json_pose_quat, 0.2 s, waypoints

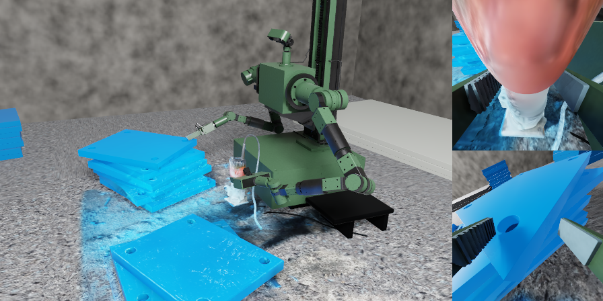R 397 -394 245, 93 1 -37, -11 -94 -31, 86. L 308 168 210, 17 -94 -29, -98 -18 0, 64. Camera 938 1742 965, -32 -88 -34, -94 34 0
{"right": {"position": [0.397, -0.394, 0.245], "rotation": [0.098, -0.816, 0.135, -0.554], "gripper": 0.086}, "left": {"position": [0.308, 0.168, 0.210], "rotation": [0.382, 0.617, -0.514, 0.457], "gripper": 0.064}}

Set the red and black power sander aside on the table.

{"right": {"position": [0.398, -0.394, 0.245]}, "left": {"position": [0.307, 0.173, 0.225], "rotation": [0.391, 0.611, -0.513, 0.460], "gripper": 0.023}}
